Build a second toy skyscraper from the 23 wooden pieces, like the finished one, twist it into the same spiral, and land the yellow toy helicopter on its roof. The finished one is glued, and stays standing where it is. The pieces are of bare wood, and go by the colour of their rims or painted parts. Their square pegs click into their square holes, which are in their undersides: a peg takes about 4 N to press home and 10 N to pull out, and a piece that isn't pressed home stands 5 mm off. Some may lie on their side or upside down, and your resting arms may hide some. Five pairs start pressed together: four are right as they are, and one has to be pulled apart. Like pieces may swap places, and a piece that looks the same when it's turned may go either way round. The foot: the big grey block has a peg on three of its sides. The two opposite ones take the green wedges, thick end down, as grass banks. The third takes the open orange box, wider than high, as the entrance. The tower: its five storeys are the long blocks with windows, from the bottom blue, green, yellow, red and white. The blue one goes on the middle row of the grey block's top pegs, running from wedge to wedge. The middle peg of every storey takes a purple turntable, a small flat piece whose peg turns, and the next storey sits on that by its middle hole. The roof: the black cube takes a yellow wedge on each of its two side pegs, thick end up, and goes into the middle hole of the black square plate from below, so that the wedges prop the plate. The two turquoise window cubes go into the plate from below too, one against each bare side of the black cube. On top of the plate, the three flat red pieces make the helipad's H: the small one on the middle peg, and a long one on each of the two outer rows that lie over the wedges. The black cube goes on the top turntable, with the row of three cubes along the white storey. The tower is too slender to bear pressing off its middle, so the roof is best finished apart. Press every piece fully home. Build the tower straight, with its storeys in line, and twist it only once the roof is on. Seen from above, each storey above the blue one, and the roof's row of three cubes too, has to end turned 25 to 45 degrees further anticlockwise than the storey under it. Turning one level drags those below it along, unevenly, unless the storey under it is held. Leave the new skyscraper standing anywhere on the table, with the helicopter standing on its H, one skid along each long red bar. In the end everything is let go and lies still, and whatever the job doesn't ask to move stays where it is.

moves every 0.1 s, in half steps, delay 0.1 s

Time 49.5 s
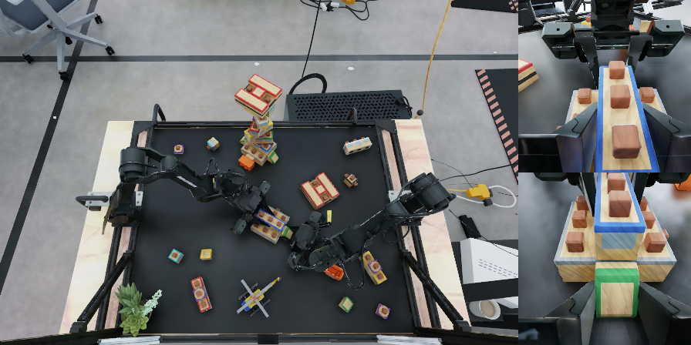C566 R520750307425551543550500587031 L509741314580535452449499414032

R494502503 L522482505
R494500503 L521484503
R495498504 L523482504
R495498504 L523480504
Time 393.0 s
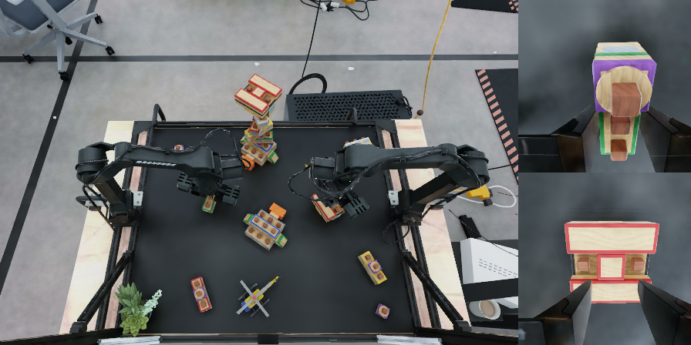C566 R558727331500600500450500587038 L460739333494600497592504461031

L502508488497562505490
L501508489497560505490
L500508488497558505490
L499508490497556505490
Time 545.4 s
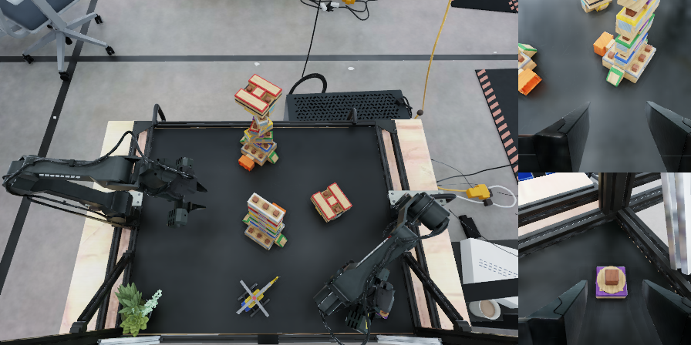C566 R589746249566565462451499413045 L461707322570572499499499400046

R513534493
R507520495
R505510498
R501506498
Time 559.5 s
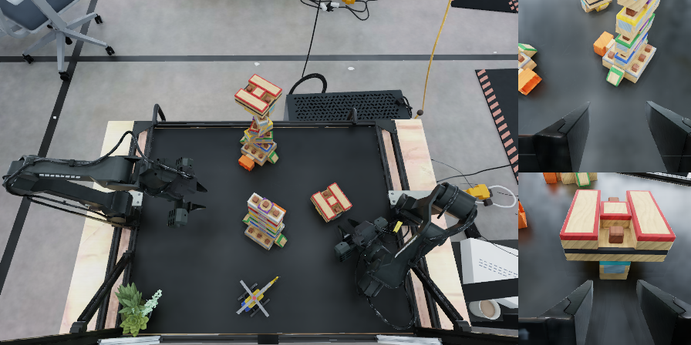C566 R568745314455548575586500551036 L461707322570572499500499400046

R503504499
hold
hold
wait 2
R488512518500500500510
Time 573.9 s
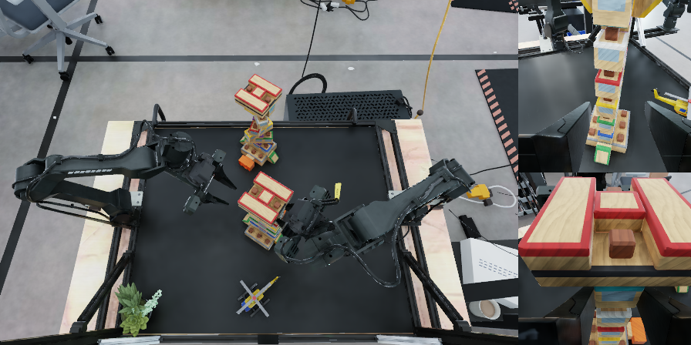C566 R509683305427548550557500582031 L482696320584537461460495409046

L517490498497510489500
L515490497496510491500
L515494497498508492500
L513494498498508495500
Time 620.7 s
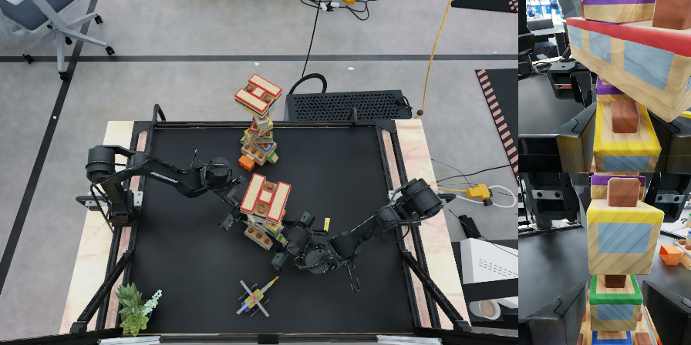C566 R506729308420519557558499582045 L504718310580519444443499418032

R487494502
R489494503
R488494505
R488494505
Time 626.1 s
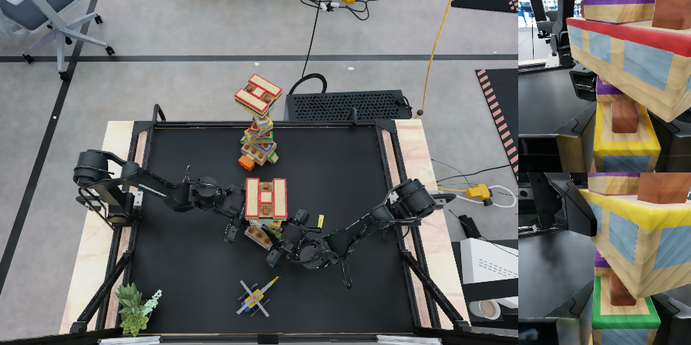C566 R503730310420519557557499582031 L504718310596518479478500402032

R496492500 L498500499499466502490
R496492500 L498500499499466502490
R496492500 L500500500500480500490
R498494499 L500500500498494499490
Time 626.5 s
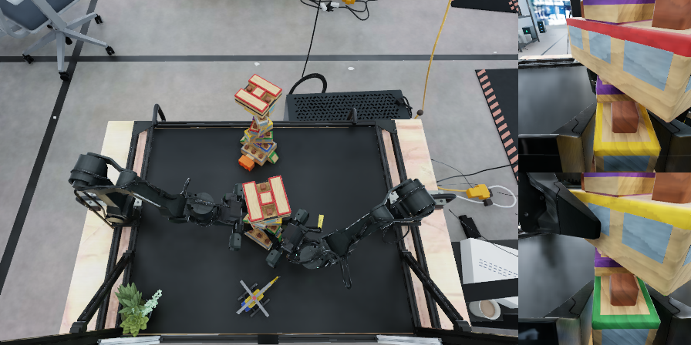C566 R503730310420519556557499582031 L504718310598519500500501400032

R497494501
R496492498
R498492499
R498492499
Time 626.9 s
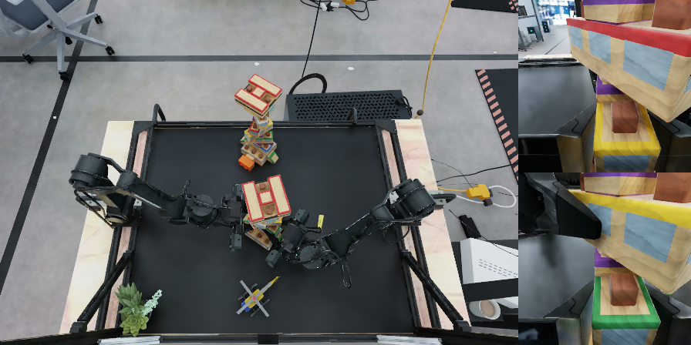C566 R503730310420519557557499582031 L504718310598519499499500400032

R498492499
R497494501
R497494501
R498494499
hold
R498492499
R498494499
R498494499
R496494498 L501500498500500500515
R498494499 L501500498502500501515
R498494499 L499500497502500501513
R498494499
R498496499
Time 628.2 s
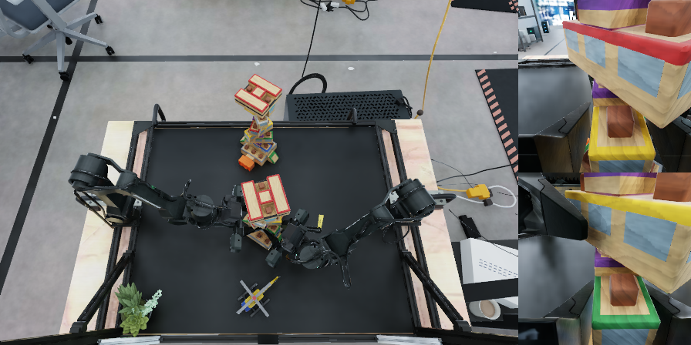C566 R503730310420519557557499582031 L504717310598518499499500400045

R498494499
R497494501
R498494499 L488502505
R498492499 L476502503
R498494499 L477502501
R498496499 L479496500
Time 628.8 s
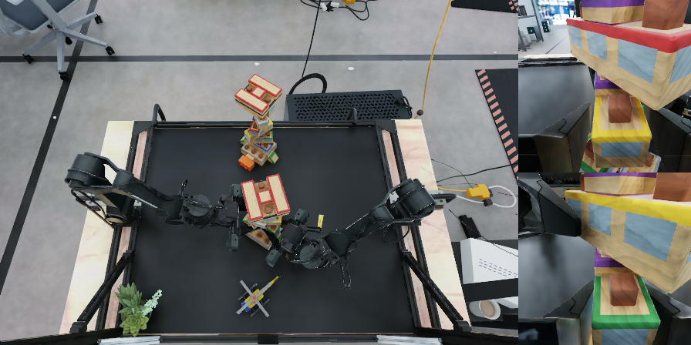C566 R503730310420519557557499582031 L501717310598519499499501400045

R497494496 L475496500
R499494497 L475496500
R498496499 L477498501
R498496499 L478498502
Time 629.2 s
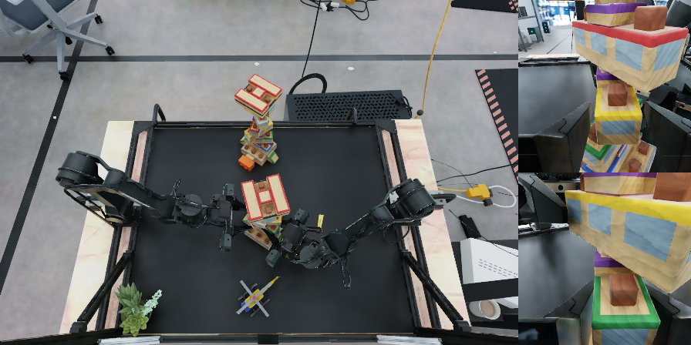C566 R503730310420519557557499582031 L496716310598518499499501400045

R498492499 L479500500
R497492496 L484498500
R499496497 L487500500
R499494497 L488498500
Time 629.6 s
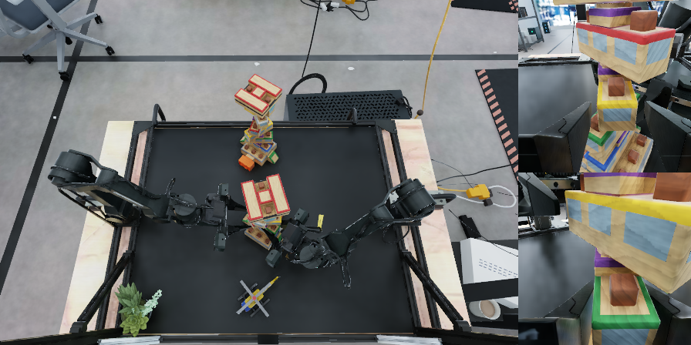C566 R503730310420519557557499582031 L492716310598518499499501400045

R498494499 L487500500
R498496499 L488498500
R499494497 L488498500
R498496499 L489496499
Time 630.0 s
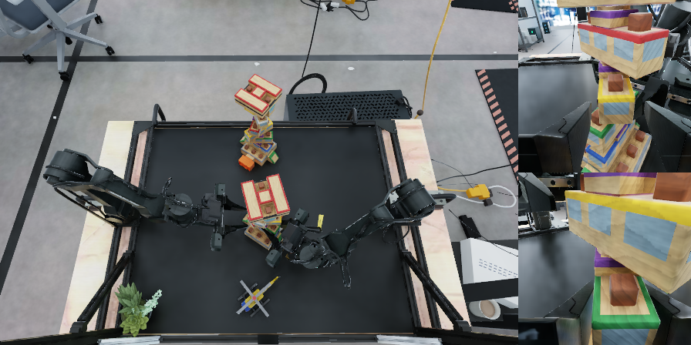C566 R503730310420519557557499582031 L490715310598518499499501400045

R499494497 L488500500
R498494499 L490500501
R498494499 L491498500
R499494497 L489500499
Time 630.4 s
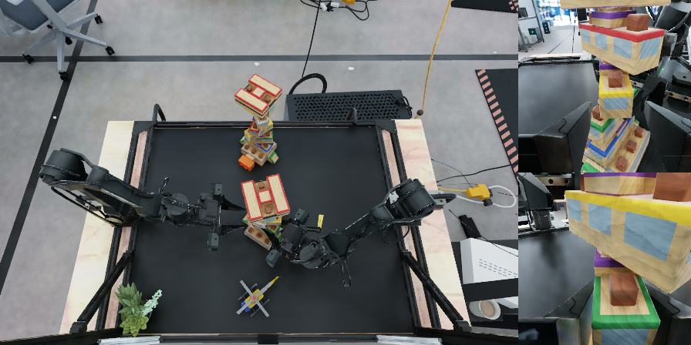C566 R503730310420519557557499582031 L488715310598518499499501400045

R499494497 L489500499
R498494499 L490500501
R498496499 L491498500
R499494497 L490500501
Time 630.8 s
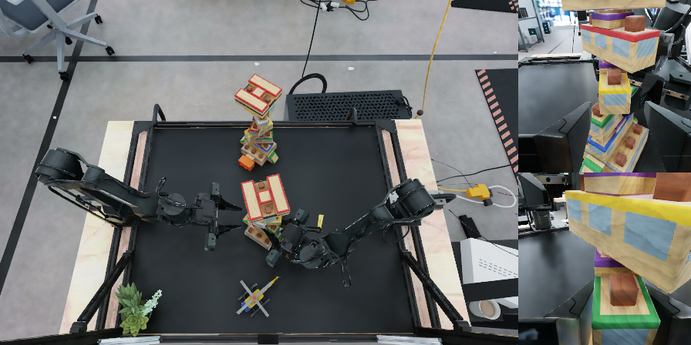C566 R503730310420519557557499582031 L486715311598518499499501400045

R499494497 L494500499
R498496499
R498496499
R499494497
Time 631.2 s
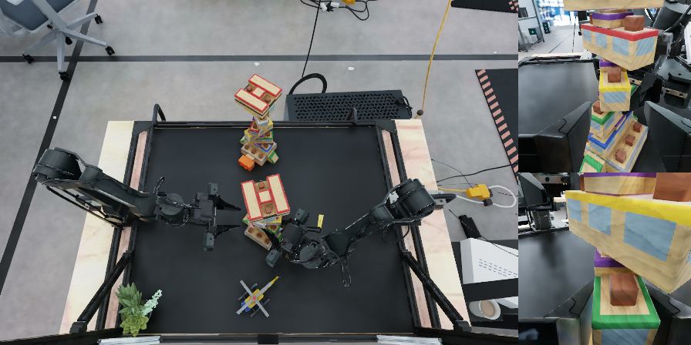C566 R503730310420519557557499582031 L485715310598518499499501400045

R498494499
R497494496
R498494499
R498494499
R498494499
R499494497
R499496497
R498494499
R498494499
R499494497
R497494496501494503490
R498496499501490503490
R500496500499484502490
R499496497499480502490
R499498497502472501490
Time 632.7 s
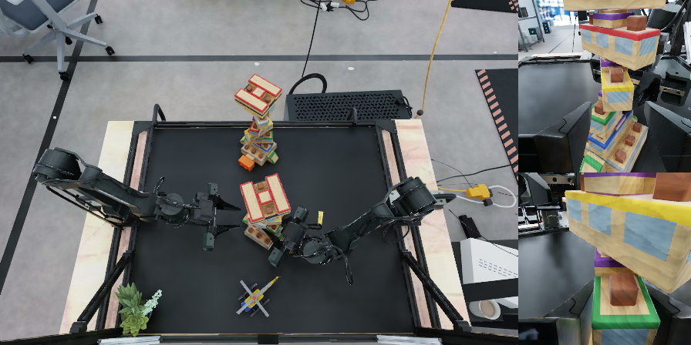C566 R503730310414519548549500587031 L485715310598518499499501400045

R499496497502466501490
R498496499499464502490
R497496496499466502490
R499498497502466501490
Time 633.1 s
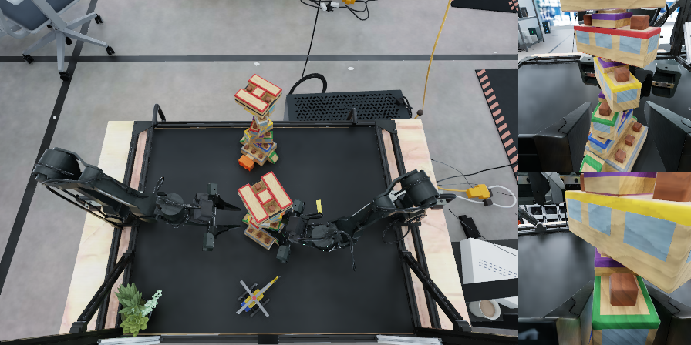C566 R503730310406519527528500596031 L485715310598518499499501400045

R499496497502464501490
R499494497501464503490
R498496495501464503490
R501498498500478500490
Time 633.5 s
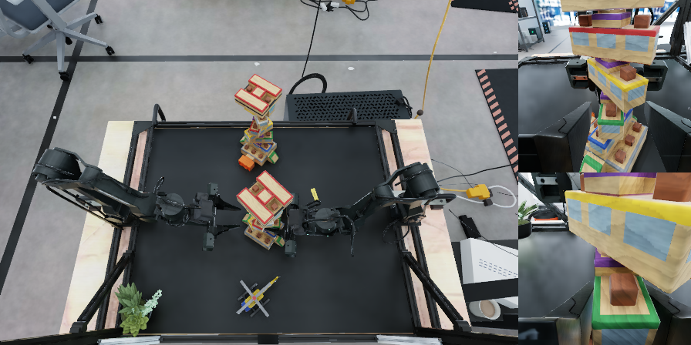C566 R503730310402519504504500600031 L485715310598518499499501400045

R501496498500492500490
R499496497
hold
R498496499
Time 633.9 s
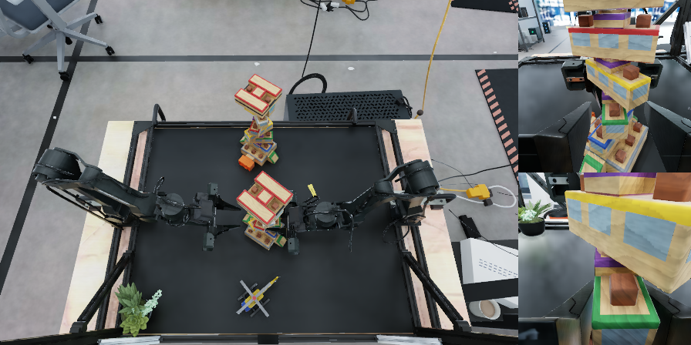C566 R503730310402519500500500600031 L485715310598518499499501400045

R498496499
hold
hold
hold
R498496499
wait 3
R500496500499500502515
R500498500500500500515
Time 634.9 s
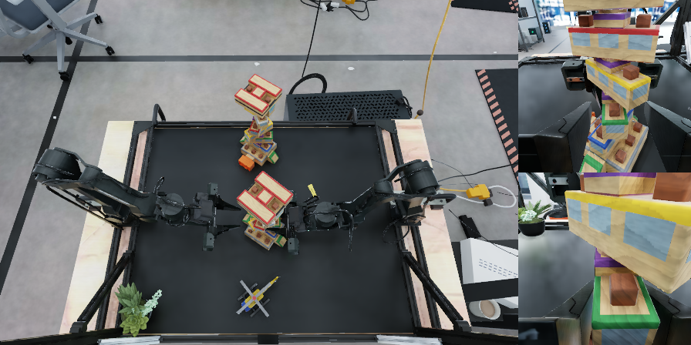C566 R503730310402519500500500600031 L485715310598518499499501400045

R500498500500500500514
hold
R501504498
R501504498
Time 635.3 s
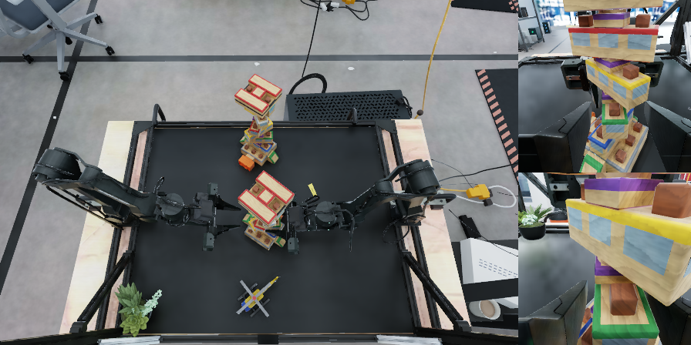C566 R502729310402517500500500600045 L485715310598518499499501400045

R502504501
R516506500
R529506497
R546504500
R552498501
R549498502
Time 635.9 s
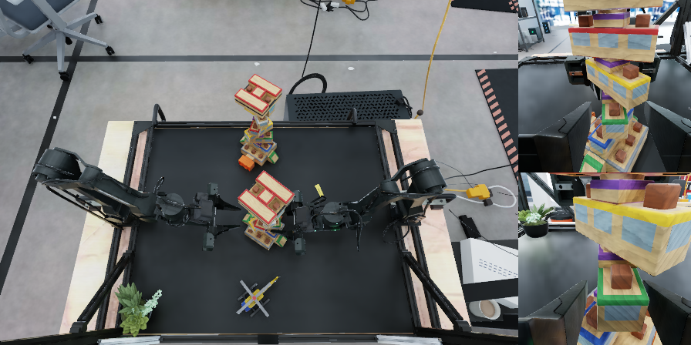C566 R510728309402517500500500600045 L485715310598518499499501400045

R528500499
R523502499
R522498501
R524500502 L502496501
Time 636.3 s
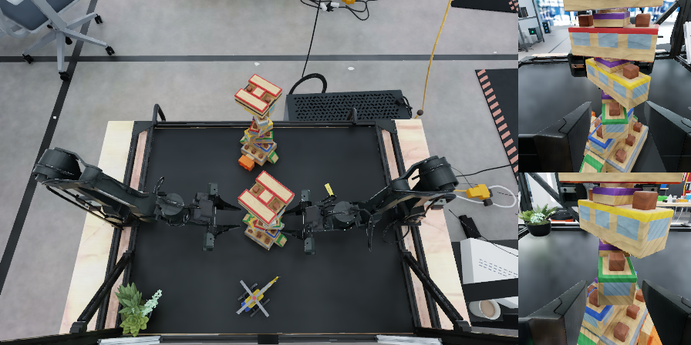C566 R515727309401517500500500600045 L485715310598518499499501400045

R521502500
R518504501
R514504499
R512502500
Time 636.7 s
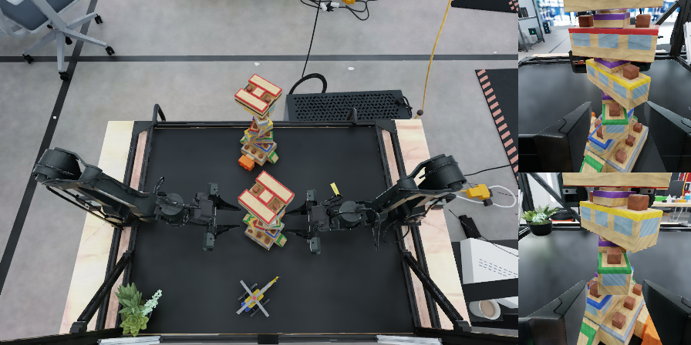C566 R519727310401517500500500600045 L485715310598518499499501400045

R512502500
R512504500
R511504501
R506504501
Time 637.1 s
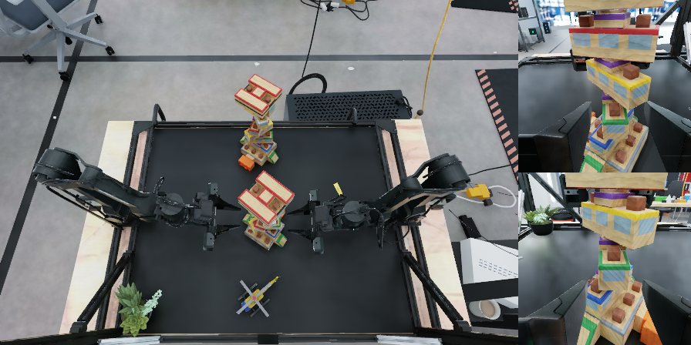C566 R520726309401517500500500600045 L485715311598518499499501400045

R504504500
hold
R502504501
R501502498
R502504501
R500504500
R501504498
R503506499
R502504501
hold
R502506501
R501504498
hold
L501504489497496505500
R501504503 L502506476495494509500
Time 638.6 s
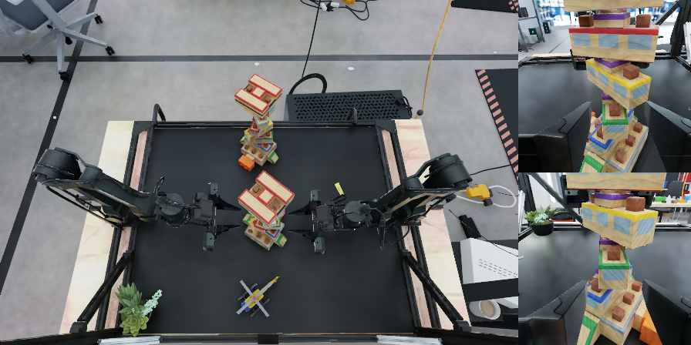C566 R521726309401517500500500600045 L486715310598519499499501400045

L501508473494492511500
R502504501 L503510474494490511500
L504510472494490511500
L503508481495494509500
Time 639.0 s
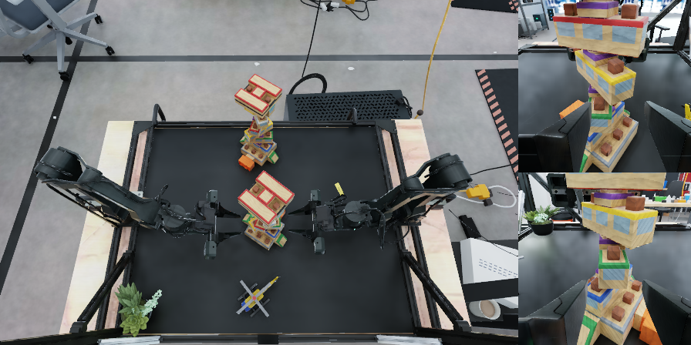C566 R521726309401517500500500600045 L486717304596526505506498400045

L502508483497492510500
L503512479496492511500
L504510472496490511500
L504514475496490511500
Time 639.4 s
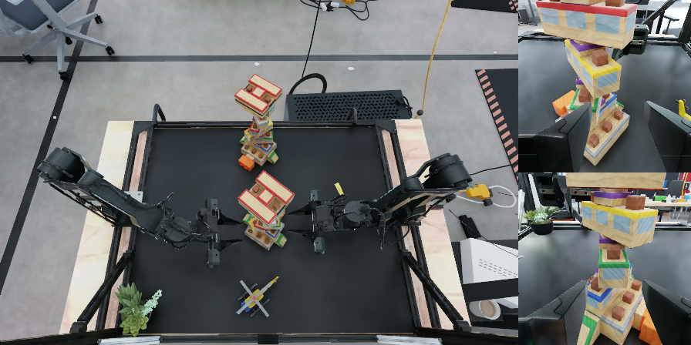C566 R521726309402517500500500600045 L487718300594533509511496401045

L503512474496490511500
L501508482496494507500
L501508482497494510500
L504510477496492511500
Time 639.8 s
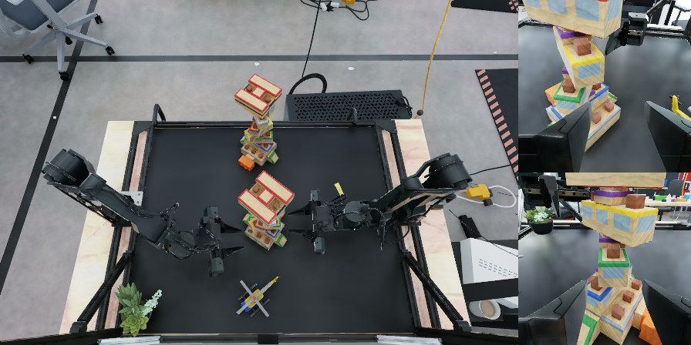C566 R521727309402518500500500600045 L487720296591539513516495401045

L504510472494490511500
L504510472494490511500
L503512474496492511500
L501508482498494508500
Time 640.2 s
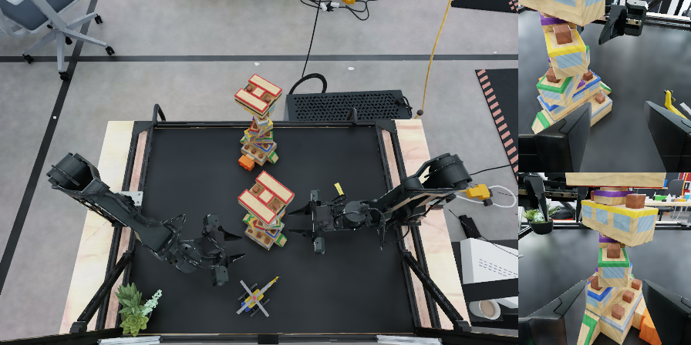C566 R521727309402518500500500600045 L487722290587547518523493403045

L502506480496494507500
L502508476496492511500
L502510471495490513500
L503512474496490511500
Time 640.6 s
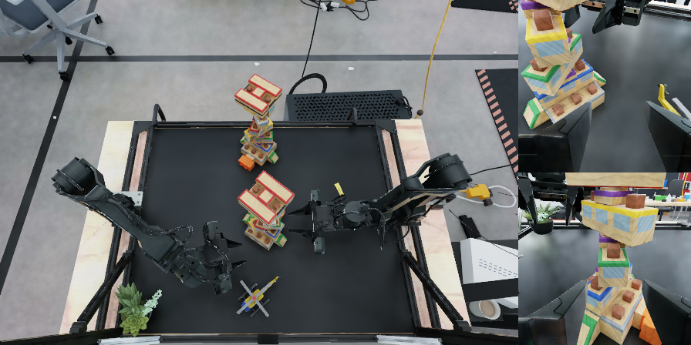C566 R521727309402518500500500600045 L488723286582553521529493405045

L504512472496492511500
L503508481496494507500
L501510482498494508500
L502510476497492510500
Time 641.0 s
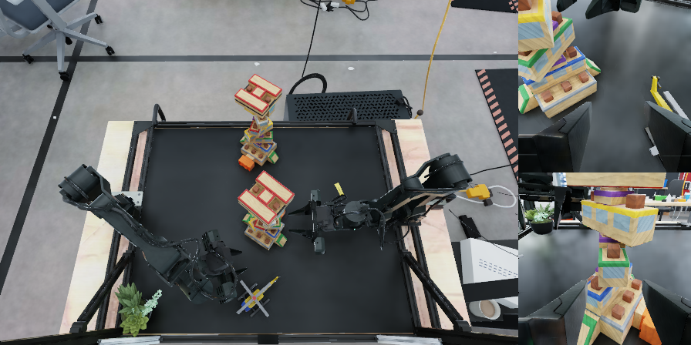C566 R521727309402518500500500600045 L488725281578558524534493406045

L504508472494490511500
L501514473495490513500
L501512473495490513500
L502508480497494510500
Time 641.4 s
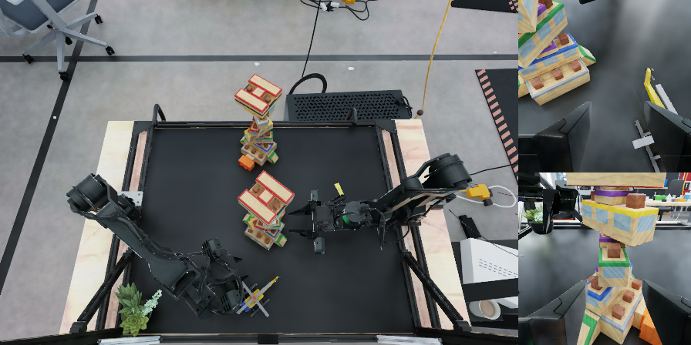C566 R521727309402518500500500600045 L488727276571565527541493409045

L503508481496494507500
L503512479497492510500
L502512471496490511500
L502510471494490511500
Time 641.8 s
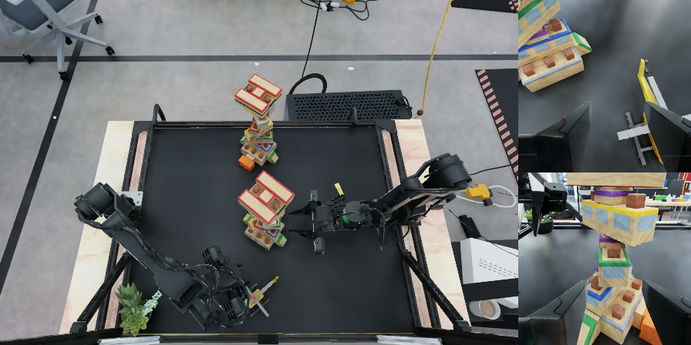C566 R521727309402518500500500600045 L489729271565570529547493412045

L503512474496492511500
L501510482497494510500
L502508480497494510500
L502510476497492510500
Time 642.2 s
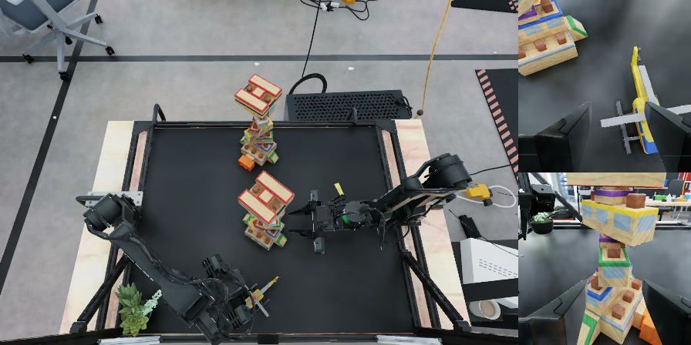C566 R521727309402518500500500600045 L489730267559575530551494414045

L502512476496492511500
L503508479495492509500
L503508479495494509500
L503508481496494507500
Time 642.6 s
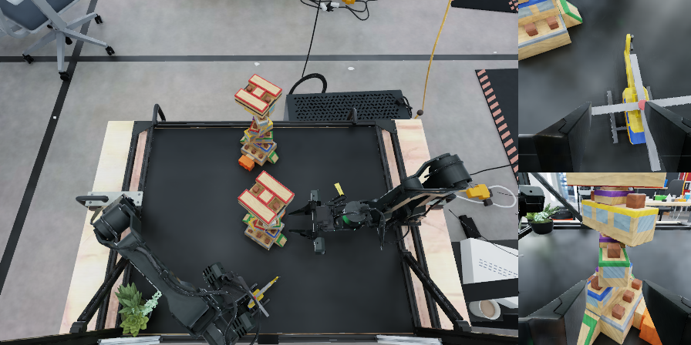C566 R521727309402518500500500600045 L490732262552579531556496417045

L500506487498494508500
L500506487499496506500
L500506487499496506500
L500506487497496505500
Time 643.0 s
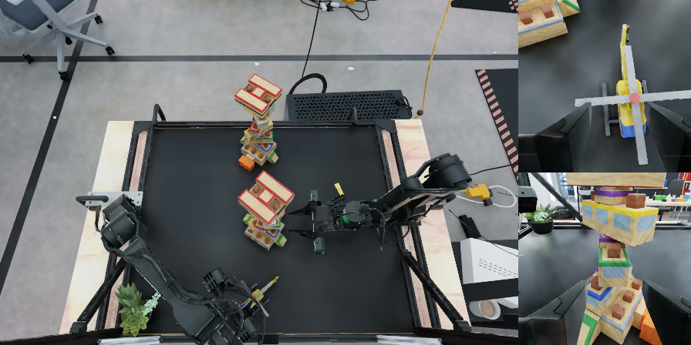C566 R521727309402518500500500600045 L490733259548582532559497419045

L501504489497494505500
L500504491498496504500
L500504491498498504500
L501506489498498504500
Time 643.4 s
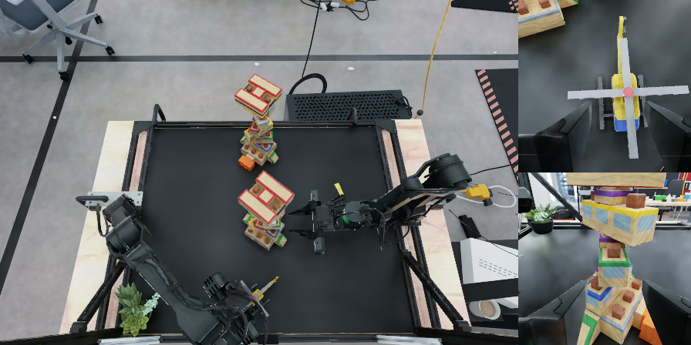C566 R521727309402518500500500600045 L490734257544584532561498421045

L501504489499496506500
L502504492500496504500
L499506490500498504500
L498506492499498506500
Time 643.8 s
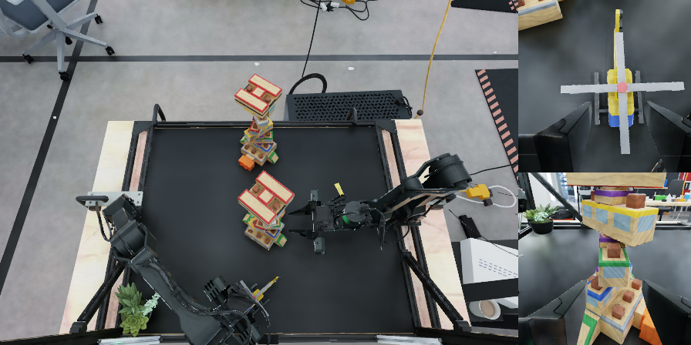C566 R521727309402518500500500600045 L490735255542585532563499422045

L501502489495496504500
L501504489
L502506492498496504500
L501504494
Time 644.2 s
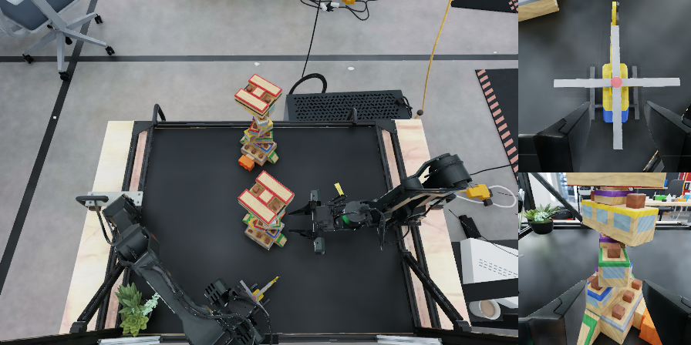C566 R521727309402518500500500600045 L491735253539587532565499424045

hold
L498504504
hold
hold
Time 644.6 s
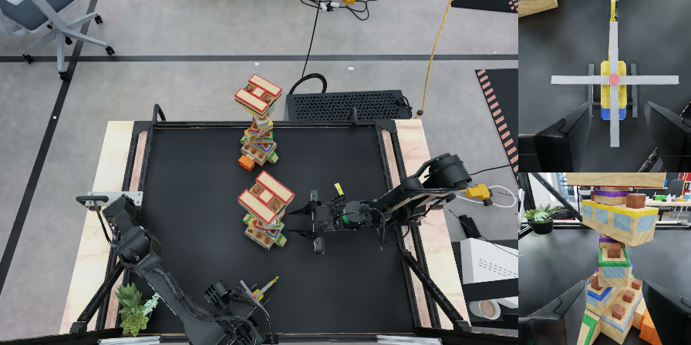C566 R521727309402518500500500600045 L490736253538587532565500424045

hold
hold
L503510504
L508522507
L506532506
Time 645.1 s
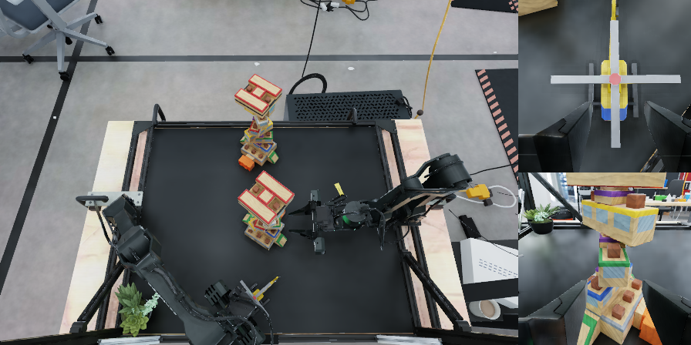C566 R521727309402518500500500600045 L491737253538587532565499424045

L507530504
L506528506
L504526505
L504526505
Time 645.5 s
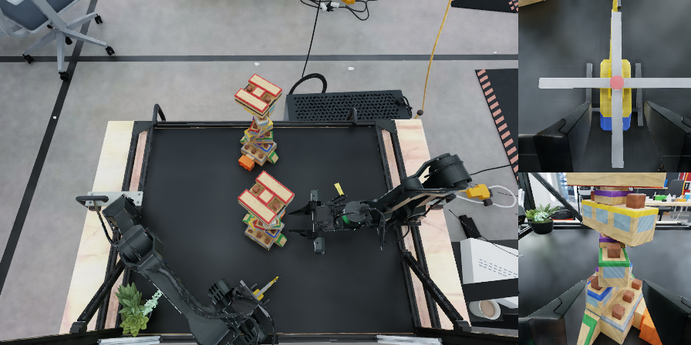C566 R521727309402518500500500600045 L492743254538587532565499424045

L503524504
L504514500
L504516502
L502518501
